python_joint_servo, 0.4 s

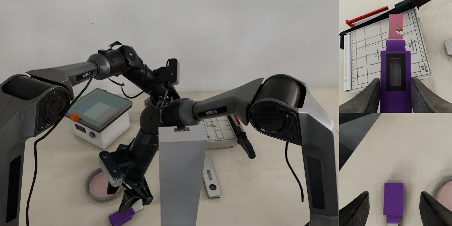R joints 56 113 -74 41 46 -92, 151 111 51, -26 47 -84, 86 50 1, 53. L joints -32 119 -100 -36 49 92, 407 -54 140, 19 -63 -76, -94 12 -33, 31. Camera -227 20 603, 78 -7 -62, -9 -100 0
right.servo_j([0.982, 1.972, -1.297, 0.712, 0.808, -1.605])
right.gripper.move(0.053)
left.servo_j([-0.567, 2.079, -1.747, -0.635, 0.850, 1.607])
left.gripper.move(0.031)

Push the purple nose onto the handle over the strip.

right.servo_j([0.990, 2.065, -1.221, 0.835, 0.684, -1.754])
left.gripper.move(0.000)
